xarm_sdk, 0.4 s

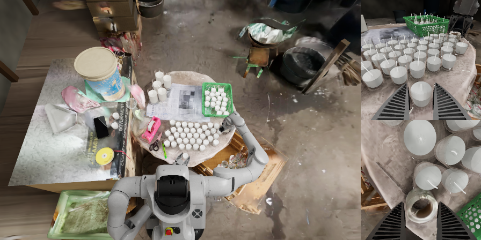R 554 -433 33, 26 -14 -96, 78 61 13, 69. L 305 -82 44, 77 -39 -51, -45 -89 0, 50. Camera -134 -23 1453, 47 -1 -88, -1 -100 1
right.set_servo_cartesian([553.6, -432.9, 32.8, 172.5, 15.5, 126.2])
right.set_gripper_position(492)
left.set_servo_cartesian([305.4, -81.8, 44.4, -179.6, -59.5, -27.0])
left.set_gripper_position(358)

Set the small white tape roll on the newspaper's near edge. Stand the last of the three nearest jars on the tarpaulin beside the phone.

right.set_servo_cartesian([554.3, -433.6, 46.8, 172.6, 15.6, 126.3])
right.set_gripper_position(434)
left.set_servo_cartesian([304.4, -81.0, 67.5, -179.5, -59.5, -27.1])
left.set_gripper_position(305)
